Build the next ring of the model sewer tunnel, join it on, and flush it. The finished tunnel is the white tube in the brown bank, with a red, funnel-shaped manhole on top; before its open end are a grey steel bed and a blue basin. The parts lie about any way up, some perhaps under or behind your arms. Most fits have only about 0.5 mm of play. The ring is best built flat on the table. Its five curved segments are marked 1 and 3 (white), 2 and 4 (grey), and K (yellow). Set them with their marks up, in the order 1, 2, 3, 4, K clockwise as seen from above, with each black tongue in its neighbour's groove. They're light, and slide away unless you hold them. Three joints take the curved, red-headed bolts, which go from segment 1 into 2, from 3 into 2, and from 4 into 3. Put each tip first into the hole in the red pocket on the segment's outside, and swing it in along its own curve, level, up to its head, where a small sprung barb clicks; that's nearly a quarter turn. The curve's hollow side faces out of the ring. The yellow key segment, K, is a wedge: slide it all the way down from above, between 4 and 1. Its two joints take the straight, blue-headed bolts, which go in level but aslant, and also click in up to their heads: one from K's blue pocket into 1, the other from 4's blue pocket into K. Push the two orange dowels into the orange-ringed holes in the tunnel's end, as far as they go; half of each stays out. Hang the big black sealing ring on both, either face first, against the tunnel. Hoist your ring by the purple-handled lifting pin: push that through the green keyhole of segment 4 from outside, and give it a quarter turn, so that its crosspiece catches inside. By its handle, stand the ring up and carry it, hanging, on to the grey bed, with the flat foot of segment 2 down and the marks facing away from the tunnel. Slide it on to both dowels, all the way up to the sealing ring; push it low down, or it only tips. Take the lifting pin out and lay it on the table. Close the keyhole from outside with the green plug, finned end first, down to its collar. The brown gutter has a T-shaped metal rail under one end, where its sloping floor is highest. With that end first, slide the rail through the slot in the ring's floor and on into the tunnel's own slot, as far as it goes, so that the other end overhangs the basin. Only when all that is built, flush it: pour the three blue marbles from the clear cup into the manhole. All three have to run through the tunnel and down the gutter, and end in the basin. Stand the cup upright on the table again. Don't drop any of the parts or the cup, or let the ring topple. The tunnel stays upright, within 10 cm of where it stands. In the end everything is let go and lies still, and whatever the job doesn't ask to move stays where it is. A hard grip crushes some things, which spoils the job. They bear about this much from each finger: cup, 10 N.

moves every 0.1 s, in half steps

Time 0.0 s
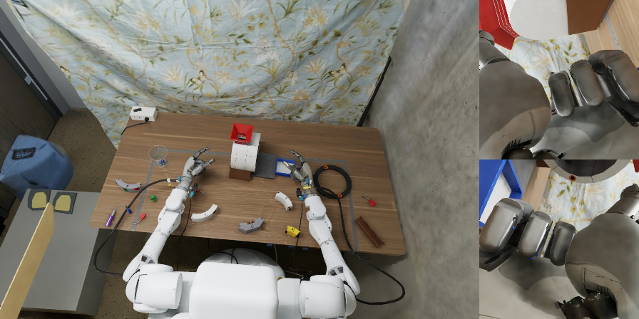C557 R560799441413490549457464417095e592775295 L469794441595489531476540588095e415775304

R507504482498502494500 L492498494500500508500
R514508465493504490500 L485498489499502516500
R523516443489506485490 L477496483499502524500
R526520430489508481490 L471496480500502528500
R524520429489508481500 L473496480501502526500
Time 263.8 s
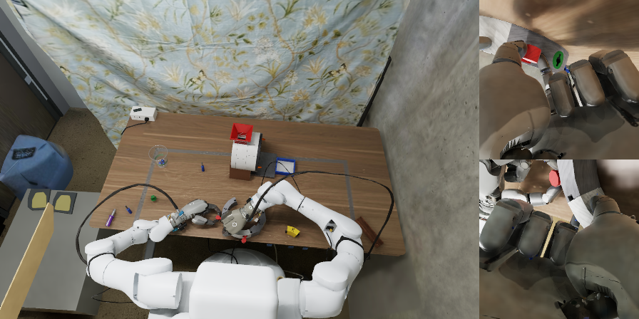C557 R490826367466587537580506560021e593750332 L477827377573566485531486594016e387748311

L490500501500484500490
L490500503500484500490
L490500503500486500490
L488500503500488500490
L488500503500492500490
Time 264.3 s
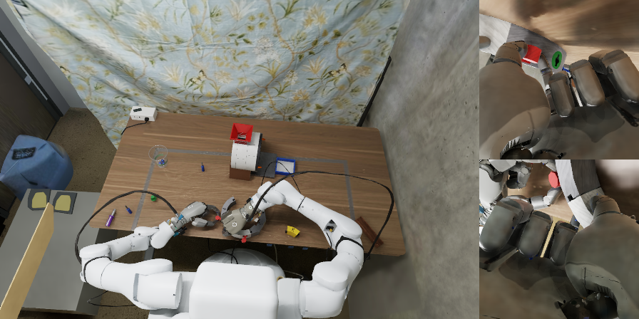C557 R490826367466587537580506560021e593750332 L477827377575566493522486597016e385747307

L490500503
L490500505
L490500507
L490500507
L492500504
L492500504
L494500504
L496500504
L496500504
L496500504
L496500504
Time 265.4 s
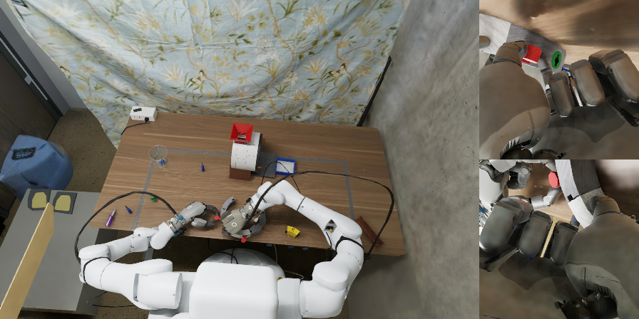C557 R489826367466586537580506560021e593750332 L476827377575566493521487597016e384746307

L496500502
hold
hold
L502502500500506500490
L506502500500510500490
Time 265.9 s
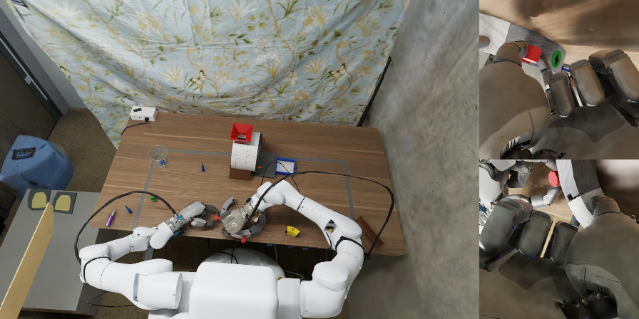C557 R489826367466586537580506560021e593750332 L476827377575566492522487597016e385747307

R504502500 L508502502500514502490
R504502500 L510502499500516502490
L510500499500518500490
L510500499500518500490
R504500502500502500490 L510500499502512500490
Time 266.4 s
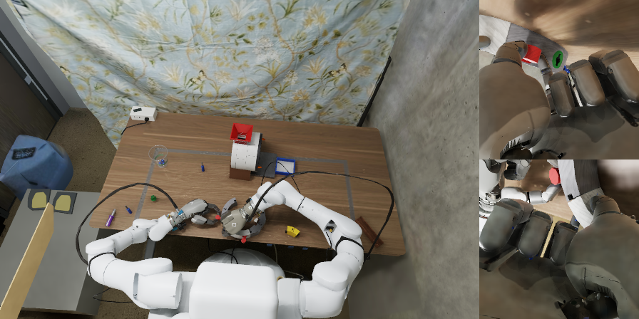C557 R489826367466586537580506560021e593751332 L477827377573566483533487594016e388749312

R504500504500504500490 L510502501502508500490
R504500504500506500490e508492500 L512502501500508500490
R504500504500506500490e510492499 L512502501500508500490
R504498506500506500490 L512500503500508500490
R504498506500506500490 L512502503500508500490
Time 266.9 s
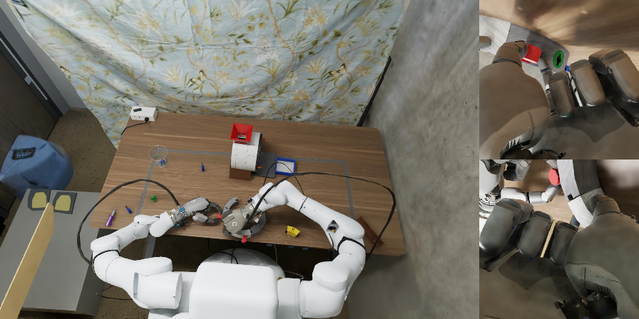C557 R490826368468587539583506556021e595750331 L478827379573566480538486592016e391751315

R504500506500506500490 L512502503500510500490
R504500504500506500490 L514502503500510502490
R502500502 L512502501500508502490
R502498502500504500490 L510500499
L508502496
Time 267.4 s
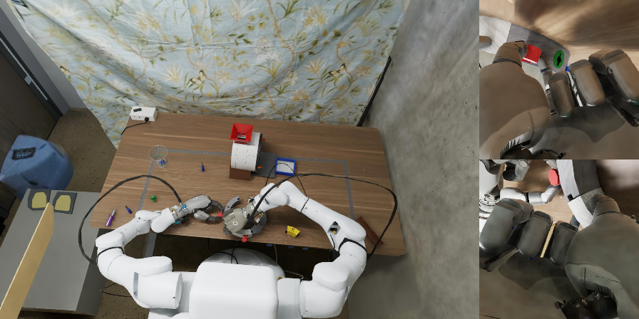C557 R491826369470587540585505552021e596750330 L480827381571566477542486590016e393752318

L506502494
L506502494
L506502494
L506502494
L504502496
L504502496
L502502496
L502500496
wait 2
L502500498
R500498500 L500500500
R500498500500500500514 L500500500500500500514
hold
L500500502500500500496
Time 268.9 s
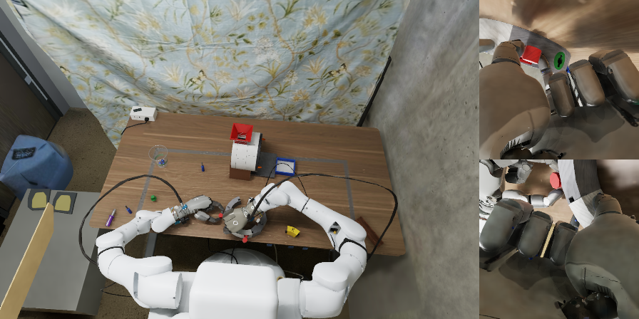C557 R492826369471587540586505552027e596750330 L480827380570567476543487589020e394752319

R500500498500500500490 L498498504500498500490
R500502498500500500489 L498498506
R500502498500500500495 L498498504
L498498504
L498498504
hold
R500502500500500500515 L498500502500500500511
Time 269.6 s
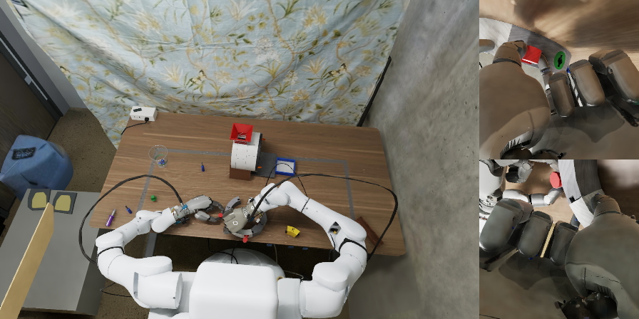C557 R492826369470587540585505552023e597750330 L480827380571567476543487589017e393752318

R500500500500500500515 L498500502500500500511
R500500500500500500507 L500500502500500500505
hold
hold
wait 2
R502488496500500500505 L496488500500500498505
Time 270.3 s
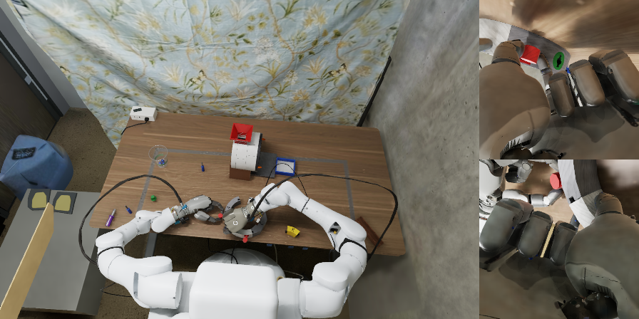C557 R492826369470587540586505552030e597750330 L480828380570567476543487589022e393752318

R506476494500500500505 L490478503500500498505
R511450487498500502505 L474458509500498500505
R517434487498504502500 L463442514502496500500
R528450494494516506500 L462454534502482498500
R538476500491526511500 L469472550500468496500
